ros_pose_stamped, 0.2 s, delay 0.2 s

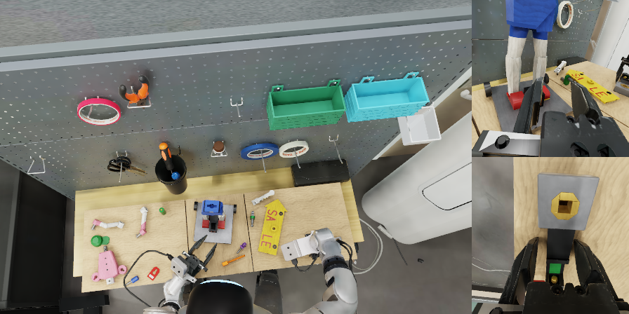R 241 -247 53, -1 1 -100, 95 32 -1, 41. L 225 73 126, 83 -54 9, -55 -84 -1, 34. Camera 75 -10 1257, 36 2 -93, 8 -100 1
right_pose: {position: {x: 0.2405, y: -0.2469, z: 0.0526}, orientation: {x: -0.581, y: -0.814, z: 0.001, w: 0.007}}
right_gripper: {position: 0.0415}
left_pose: {position: {x: 0.2245, y: 0.0727, z: 0.1257}, orientation: {x: 0.644, y: -0.195, z: 0.710, w: 0.207}}
left_gripper: {position: 0.0342}

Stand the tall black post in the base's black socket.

right_pose: {position: {x: 0.2472, y: -0.2559, z: 0.0558}, orientation: {x: -0.584, y: -0.812, z: 0.003, w: -0.003}}
right_gripper: {position: 0.0000}
left_pose: {position: {x: 0.2247, y: 0.0729, z: 0.1258}, orientation: {x: 0.644, y: -0.194, z: 0.710, w: 0.207}}
left_gripper: {position: 0.0355}
